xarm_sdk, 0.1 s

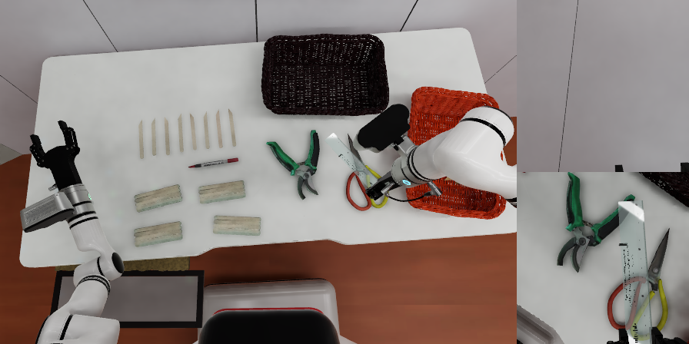R 316 -249 124, 8 6 -100, 59 -81 0, 26. L 472 457 131, 92 38 13, 36 -92 14, 62. Camera 146 -5 853, 28 1 -96, -5 -100 -2
right.set_servo_cartesian([315.8, -248.9, 123.9, -179.8, -5.5, 36.3])
right.set_gripper_position(357)
left.set_servo_cartesian([471.8, 456.9, 131.4, 47.4, -79.3, 154.7])
left.set_gripper_position(850)

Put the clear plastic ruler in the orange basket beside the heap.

right.set_servo_cartesian([318.5, -312.3, 125.6, -179.7, -5.1, 17.9])
right.set_gripper_position(206)
